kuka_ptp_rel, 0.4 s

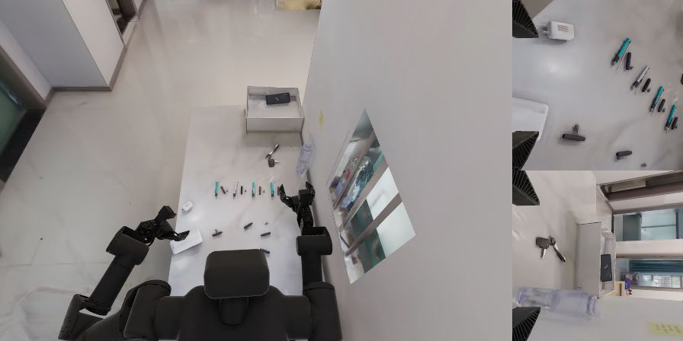R joints -1 -7 -2 -120 -7 40 7, 594 -228 217, 96 14 -24, 15 -99 0, 108. L joints 13 51 5 -125 18 50 -40, 423 282 113, 50 -46 -74, -73 -68 -7, 102. Camera -86 -49 1313, 56 0 -83, 1 -100 1

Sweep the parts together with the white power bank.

L: PTP_REL {A1 2.21, A2 6.93, A3 -1.66, A4 1.57, A5 -1.23, A6 -3.11, A7 -5.83}
L: GRIP(101.5)
